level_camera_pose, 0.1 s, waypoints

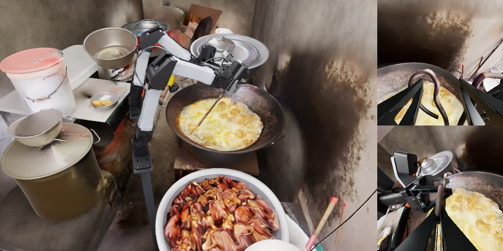R 205 588 1077, 20 35 92, 82 45 -35, 7. L 244 609 1146, 91 21 -35, -27 -33 -91, 66. Camera 948, 0 63 78, 100 0 0
R551647519520535592582545465007 L561652536591521465473467409066

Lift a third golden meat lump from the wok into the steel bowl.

R546648522513533593582549471000 L559654537591522464472467410068
